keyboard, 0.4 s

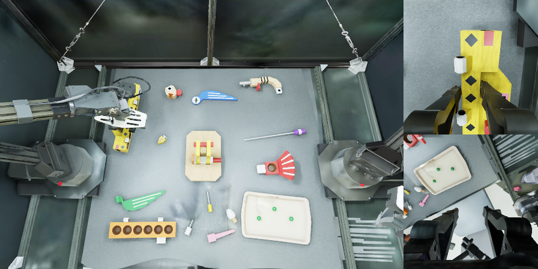R 380 514 -28, -17 96 -23, 84 2 -55, 36. L -263 763 275, -13 99 6, -98 -13 11, 22. Camera 828, 0 95 32, 100 0 0

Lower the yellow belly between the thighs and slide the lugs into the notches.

L> r5 x22
